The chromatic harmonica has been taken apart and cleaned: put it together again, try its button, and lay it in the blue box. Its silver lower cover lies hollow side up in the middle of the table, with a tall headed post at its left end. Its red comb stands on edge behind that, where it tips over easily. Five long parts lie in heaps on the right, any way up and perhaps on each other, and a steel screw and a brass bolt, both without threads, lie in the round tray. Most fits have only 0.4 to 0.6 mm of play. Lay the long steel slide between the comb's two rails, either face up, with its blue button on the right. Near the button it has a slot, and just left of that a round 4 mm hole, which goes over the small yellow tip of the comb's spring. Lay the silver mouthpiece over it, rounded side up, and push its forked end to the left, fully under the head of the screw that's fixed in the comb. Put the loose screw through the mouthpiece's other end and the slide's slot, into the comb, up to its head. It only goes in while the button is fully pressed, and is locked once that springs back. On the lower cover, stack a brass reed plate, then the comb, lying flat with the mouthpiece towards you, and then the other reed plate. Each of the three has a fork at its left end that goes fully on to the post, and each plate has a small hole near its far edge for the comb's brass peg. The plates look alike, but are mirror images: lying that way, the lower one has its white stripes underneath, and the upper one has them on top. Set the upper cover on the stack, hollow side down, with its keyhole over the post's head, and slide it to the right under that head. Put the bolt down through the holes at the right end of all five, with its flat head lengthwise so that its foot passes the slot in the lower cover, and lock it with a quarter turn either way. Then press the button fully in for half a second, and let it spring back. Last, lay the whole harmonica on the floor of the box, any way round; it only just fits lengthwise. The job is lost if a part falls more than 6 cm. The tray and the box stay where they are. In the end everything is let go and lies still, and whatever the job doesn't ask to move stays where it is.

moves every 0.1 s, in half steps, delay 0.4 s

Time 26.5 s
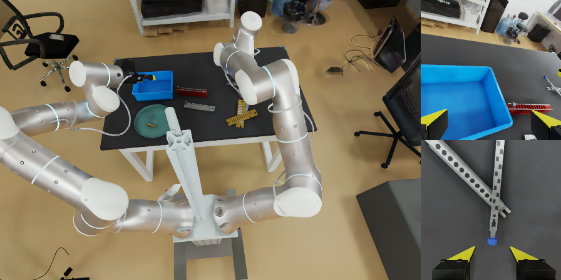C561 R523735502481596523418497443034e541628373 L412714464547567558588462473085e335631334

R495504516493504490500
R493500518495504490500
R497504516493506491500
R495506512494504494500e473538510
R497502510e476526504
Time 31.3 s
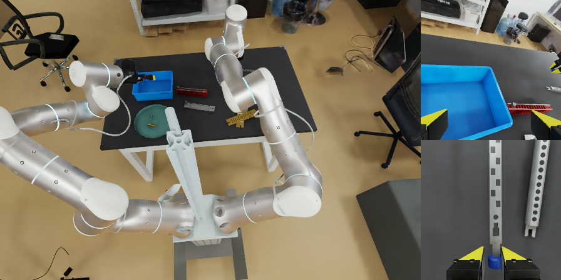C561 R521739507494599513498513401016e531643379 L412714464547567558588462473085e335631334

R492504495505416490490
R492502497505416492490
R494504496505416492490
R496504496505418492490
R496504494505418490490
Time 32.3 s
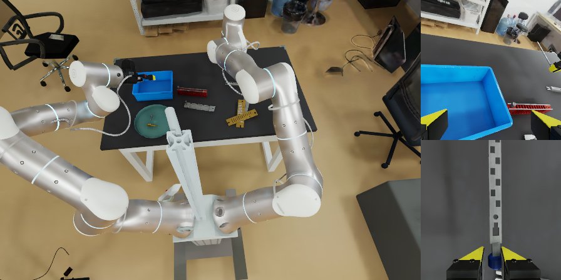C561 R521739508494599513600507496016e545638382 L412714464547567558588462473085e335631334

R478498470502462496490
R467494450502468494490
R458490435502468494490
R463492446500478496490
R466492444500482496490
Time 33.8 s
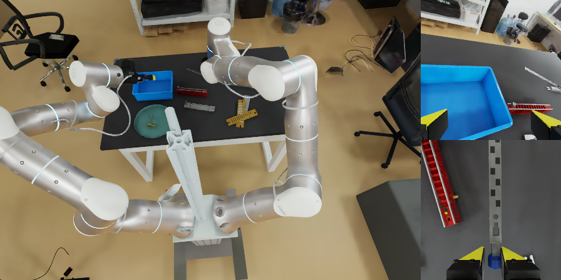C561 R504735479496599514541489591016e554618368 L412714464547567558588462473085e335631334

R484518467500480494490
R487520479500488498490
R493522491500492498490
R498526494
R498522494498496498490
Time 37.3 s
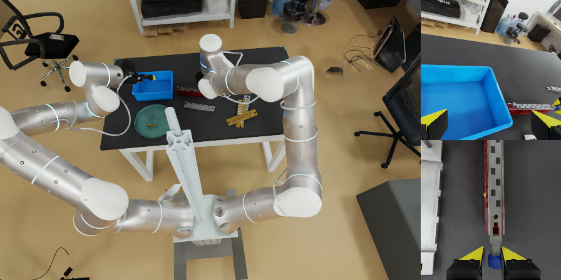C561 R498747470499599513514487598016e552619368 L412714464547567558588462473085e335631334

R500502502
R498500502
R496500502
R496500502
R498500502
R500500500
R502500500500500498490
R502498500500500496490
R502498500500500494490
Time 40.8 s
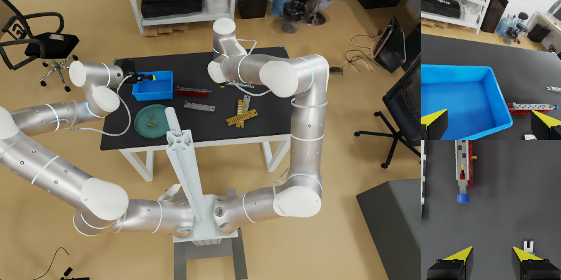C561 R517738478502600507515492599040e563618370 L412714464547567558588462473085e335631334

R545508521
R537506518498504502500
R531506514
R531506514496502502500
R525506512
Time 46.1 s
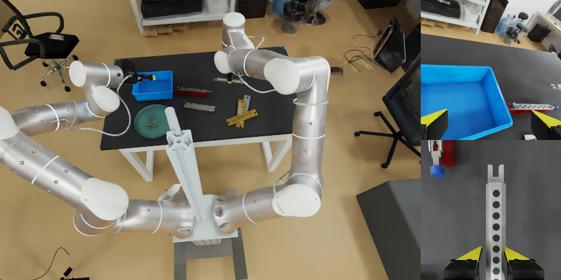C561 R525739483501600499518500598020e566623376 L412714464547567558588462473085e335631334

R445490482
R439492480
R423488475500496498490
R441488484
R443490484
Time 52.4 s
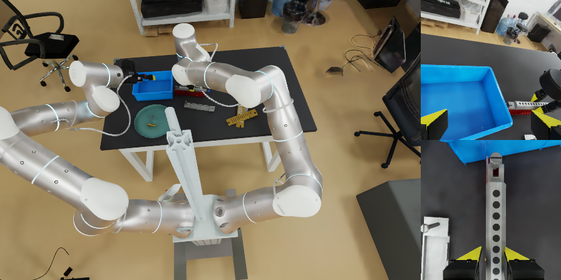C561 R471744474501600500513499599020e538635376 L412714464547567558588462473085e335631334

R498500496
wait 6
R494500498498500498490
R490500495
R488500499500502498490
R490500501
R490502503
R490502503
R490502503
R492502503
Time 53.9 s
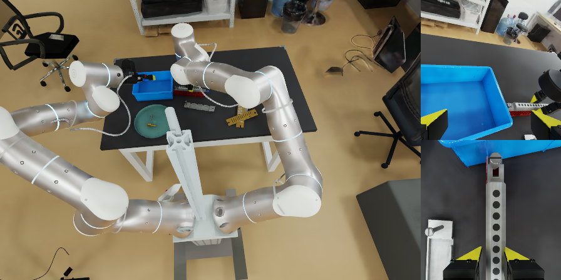C561 R469744472502600499514501599020e537636376 L412714464547567558588462473085e335631334

R494502504
R498502502
hold
hold
hold
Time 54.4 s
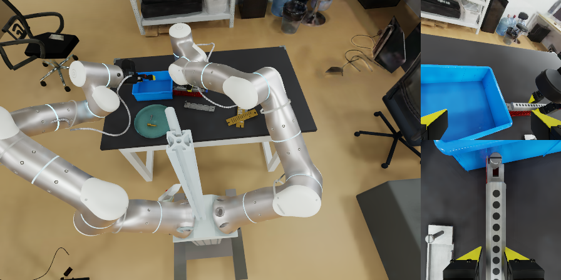C561 R467744473502600499514501599020e536637376 L412714464547567558588462473085e335631334

R494502502500498500490
R490500501500496498490
R488500501
R488500501
R490502501
R492502501
R492502499
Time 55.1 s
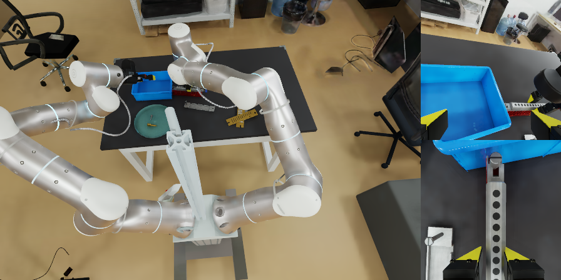C561 R467744473502600499513501599020e535638376 L412714464547567558588462473085e335631334

R494502500
hold
hold
hold
hold
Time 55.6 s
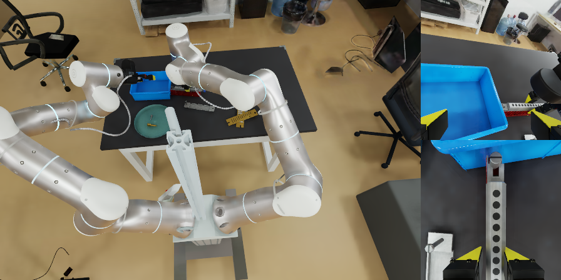C561 R464744473503600499513500599020e533639377 L412714464547567558588462473085e335631334

R500500500500498502490 L498502502499510512500
L494504502500518526500
R504500498 L481496513502522530500
R504500498500498500490 L477496519502522530500
R504500498500498500519 L466498524500522528500
R504500498500498500519 L464502526500524528500
R526506498502500500515 L458504529500524528500
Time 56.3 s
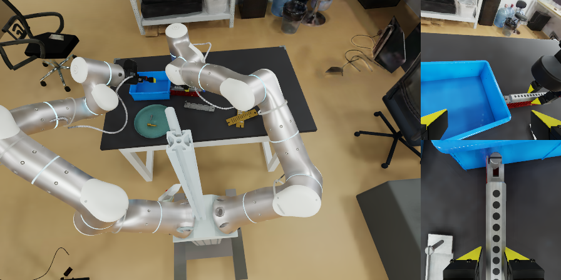C561 R463744473502600500512500599020e533640377 L412716463544573553589471464085e337629334

R548508499 L456508529498524528500
R566512496500500500500 L452508533496524526500
R571514495 L450510535496526524500
R568516496500500502500 L449512537496526524500
R568516496 L449516537497526522500
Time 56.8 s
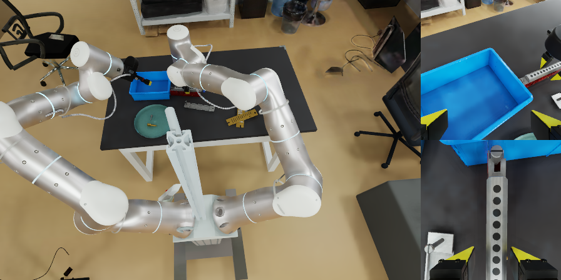C561 R466746472501600500511500599037e535638376 L405719467535584542583493444085e340627335

R548510497 L450516535495526522500
R522504499 L450518535495526522500
R504496502 L450520535495528520500
R502494504 L454522533493528520500
R502494504 L454524531491528519500
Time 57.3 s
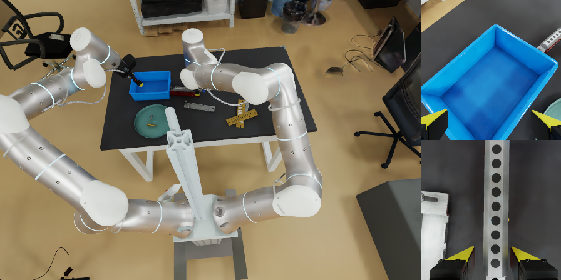C561 R480750471500600500511500599037e543632376 L393723472526592530565506424085e342629340

R500494504 L458524531491528517500
R500496504 L464522530491528517500
L468522528491530517500
L476522525489530515500
L481522521487530515500
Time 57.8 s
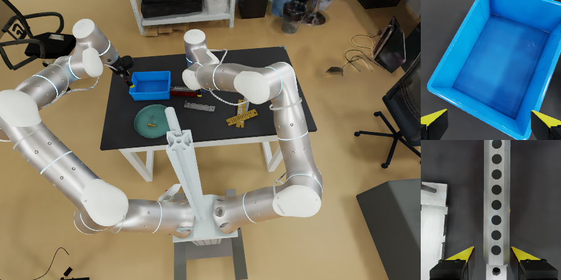C561 R481750471500600499511501599037e544631376 L381729478515597517540509409085e346633348

L489524517489528513500
L497526514489526511500
L501528508494514506500
L503526508
L500522502
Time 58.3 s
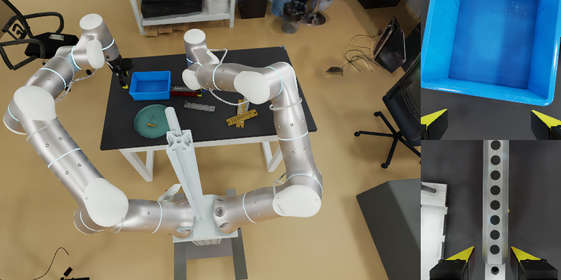C561 R482750471500600500511500599037e544631376 L374735482504600503511503401085e352639358

L496520498
L496518498
L498518496
L498518496
L498518496
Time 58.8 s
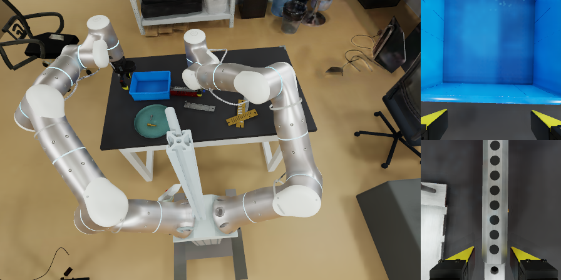C561 R482750471500600500511500599037e545631376 L374740483501600500502500400085e355643362

L496516498
L498512498
L498508498
L498504498
L498504498
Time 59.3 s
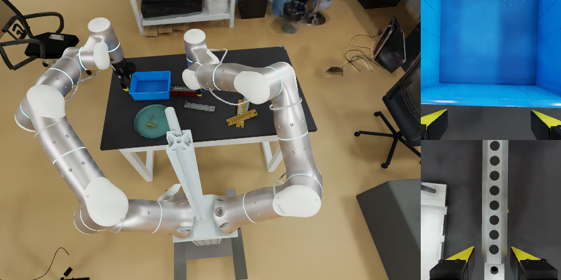C561 R481750471500600500511500599037e545631376 L374742483501600500503500400085e355644362

L498504498
L498504498
L498502500
hold
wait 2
R500500500500500500463
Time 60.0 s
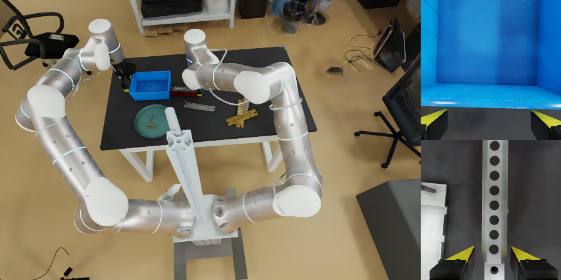C561 R481750471500600500511500599037e545631376 L373744483500600499503499400085e355644363

R500500500500500500463
R500500500500500500477
R500500500500500500483
R500500500500500500482
R500500500500500500482
R506500498
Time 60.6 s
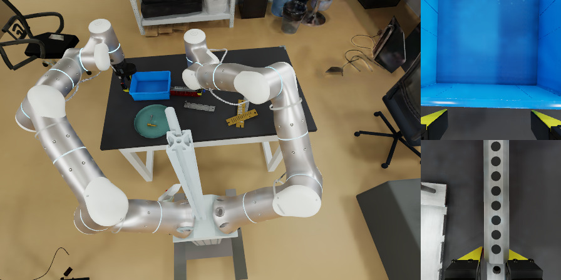C561 R482750471500600500511500599018e545631376 L373744483500600499503499400085e355644363

R512498499
R524498498
R532498496
R538498494
R540498495
R534498496
R528500496
R516500497500500500520
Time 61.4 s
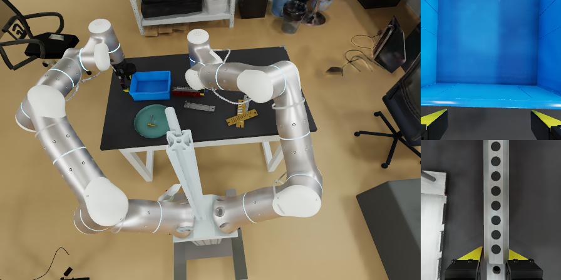C561 R486750471500600500511500599018e547629376 L373744483500600499503499400085e355644363

R506500496500500500520
R500500498500500500516
R500502496
R502504496
R502504496
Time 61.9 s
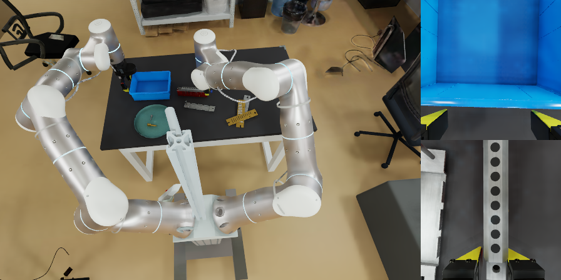C561 R492750470500600500511500599027e551627375 L373744483500600499503499400085e355644363

hold
R476494500 L510500499
R450486503 L518498495500498500500
R432482504 L524498496500496500500
R434484504 L524496496
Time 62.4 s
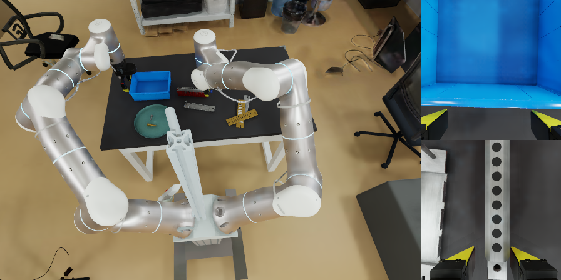C561 R492750470500600500511500599036e551627375 L373744483500600499503499400085e355644363

R450490503 L518496497
R462492504 L514498497
R468494502500498500500 L510496499
R470496500 L510496501
R474498498 L508496501
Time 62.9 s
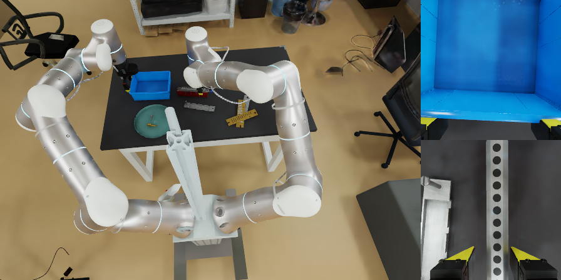C561 R483746471500600500511500599036e546629375 L376744482501600499505499400085e355644363

R480498499 L508496501
R482498499 L508498501500498500500
R484498499 L508498501
R484500497 L508498499
R488502497 L510498499
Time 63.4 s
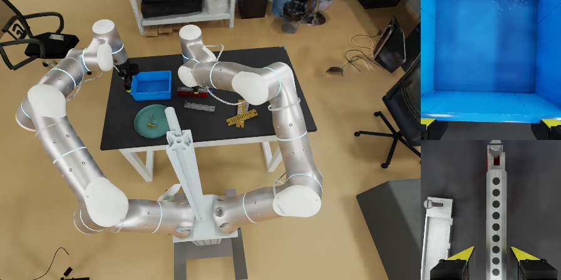C561 R477745472500600500510500599036e543631375 L378744482500600499505499400085e356643363

R492502497 L510498499
R494502498 L506498498
R496502496 L504498500
R496504496
R496504496
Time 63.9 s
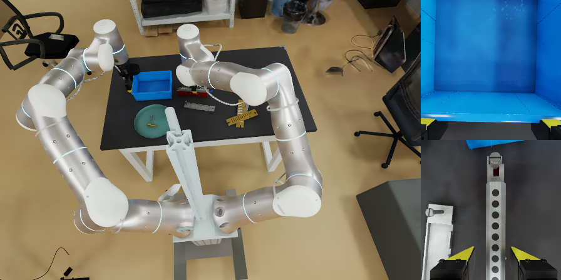C561 R475744472500600500510500599036e541632375 L379744482500600499506499400085e356643363

R498502498
hold
hold
hold
R500500502502500502500
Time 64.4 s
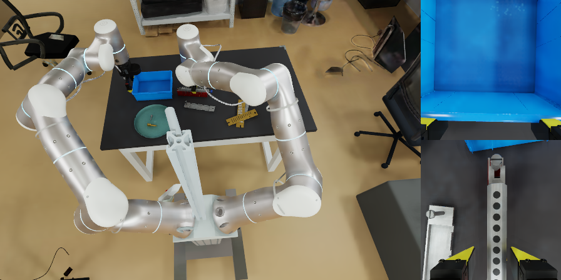C561 R474744472500600500510500599036e541632375 L380744482500600499506499400085e356643363

R500500504
R502500502500500500463
R502498504500500500463
R500498506502500502477
R500500504502500502480
R500500502502498500480
R502500502500500500480
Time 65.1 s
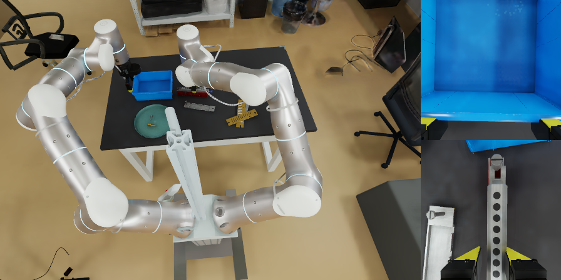C561 R474745471500600500510500599022e541632375 L380744482500600499506499400085e356643363

R504500500 L492494499
R508498501 L486486499
R508498501 L486472499
R506498500500500498490 L490464501
L496464504
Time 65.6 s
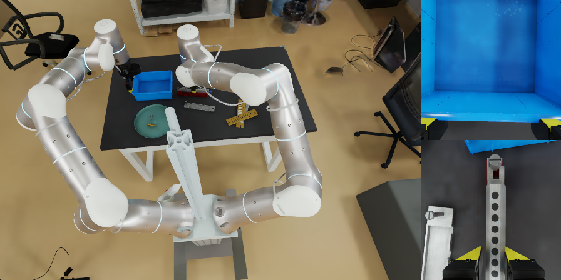C561 R474745472500600501510499600021e541632375 L380744482500600499506499400085e356643363

L498472504
L500478502
L500482502
L498482502
L498484502
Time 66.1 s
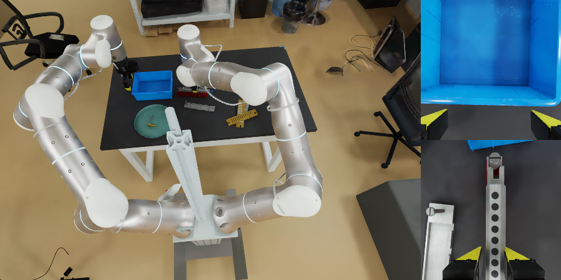C561 R475745471500600500510500600021e542632375 L378738481500600499506499400085e356641361

L498484502
L500484502
L500486502
L500492502
L500496502
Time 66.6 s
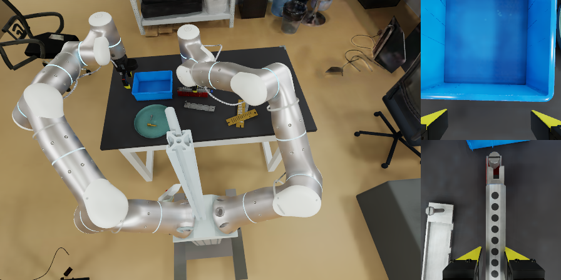C561 R475744472500600501510499600021e542632375 L378735481500600499506499400085e356639361

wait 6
R502500500
R504498500500500502490
R504498498
R502498496500498502490
hold
R500502498
R500502498500498500514
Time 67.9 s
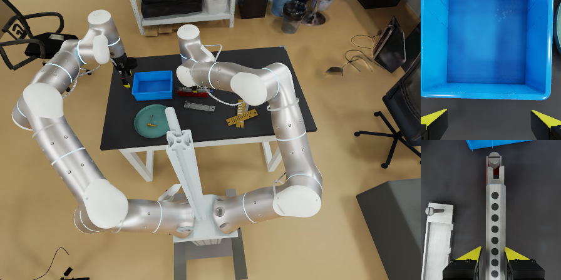C561 R475744472500600501510499600021e542632375 L378733482500600499506499400085e357639361

R500502498500498500508
R500502498500500500505
R500504496
R500502498
R502502498
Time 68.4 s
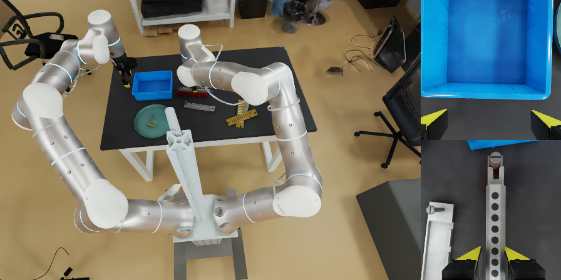C561 R475744472500600501509499600025e542631375 L378733482500600499506499400085e357639361

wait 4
R500502502
R502506504
R502506504498500500472
R500506502498500500472
R498504500500500500480
R498504498500500500480
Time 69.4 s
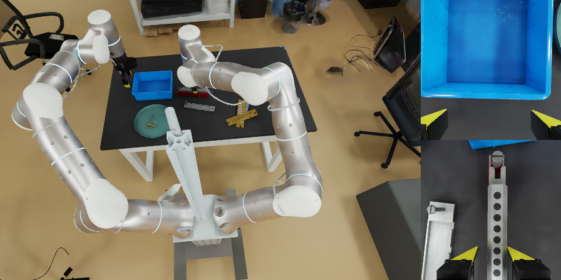C561 R475744471500600501509499600028e542631375 L378733482500600499506499400085e357639361

R500504498500500500480
R500502498498500498490
R502498498
R500494500500500496490
R500492498
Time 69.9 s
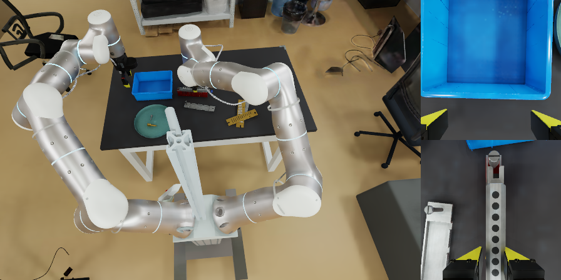C561 R475745472499600501509499600020e542631375 L378733482500600499506499400085e357639361

R500494500
R502496502
R504498502
R502498502
hold
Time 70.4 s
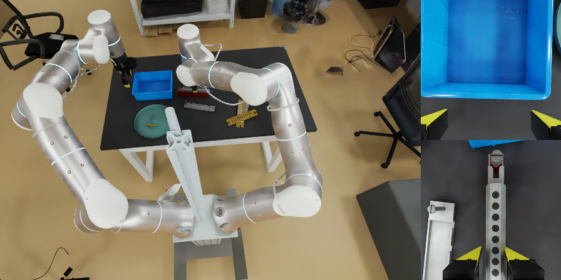C561 R475744471501600500509500600020e542631375 L378733482500600499506499400085e357639361

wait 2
R500500500
R498502500
R498504500496500502490
R498504498494500502490
R496504502492500503490
R494504500490500503490
R494504502494500504490
R494502502
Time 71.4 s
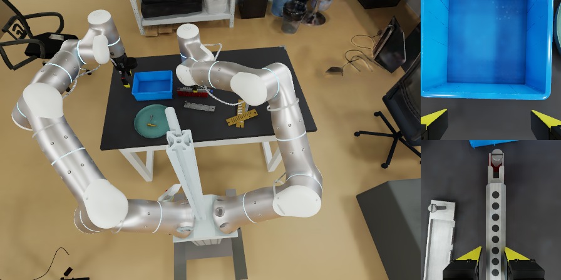C561 R476744471502600499509501600020e542632375 L378733482500600499506499400085e357639361

R496504498
R496502498
R496502500
R498502500
hold
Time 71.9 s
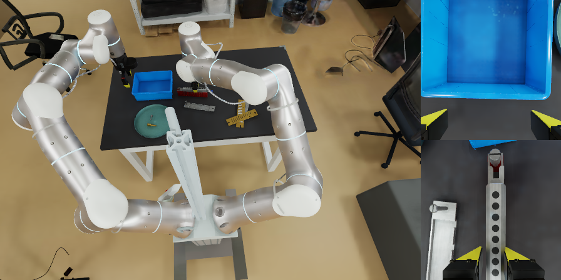C561 R476744472500600494509506599020e542634378 L378733482500600499506499400085e357639361

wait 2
R498500500
R496500500
R494500500
R492500499
R490500501
R490500501
R490500501
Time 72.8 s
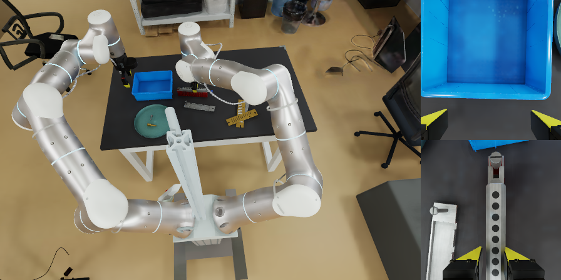C561 R475744472500600494509506599020e542635378 L378733482500600499506499400085e357639361

R490500501
R490500501
R492500499
R494500500
R496500500
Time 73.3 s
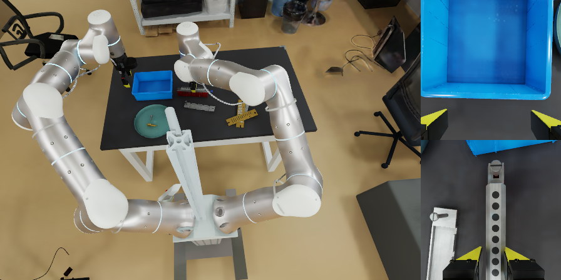C561 R473744472500600494509506599020e541636378 L378733482500600499506499400085e357639361

hold
hold
hold
hold
R498500500500500500518
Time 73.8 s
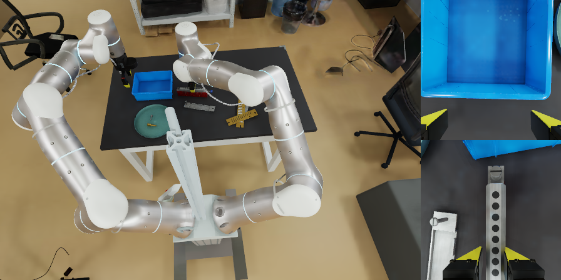C561 R471745472500600494509506599020e540637378 L378733482500600499506499400085e357639361

R498500500500500500518
R500500500500500500515
hold
hold
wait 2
R500470500 L501474484505500490500
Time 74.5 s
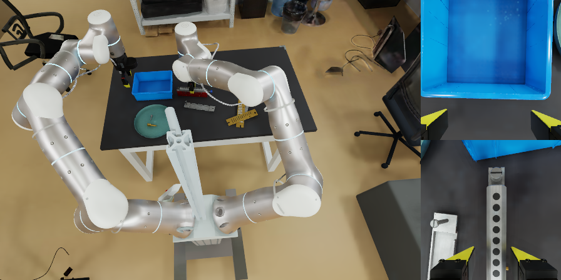C561 R471744472500600494509506599037e540636378 L378733482500600499506499400085e356638360

R500440500 L502448470507500480500
R510432499504494502500 L494448445509498479500
R522444493508488505500 L490464431509498481500
R539466481506486500500 L497480416505500480500
R533486480502492498500 L498490436501500488500
R542492475502494498527 L496492438501500490500
R556496470502490498527 L504490432505500486500
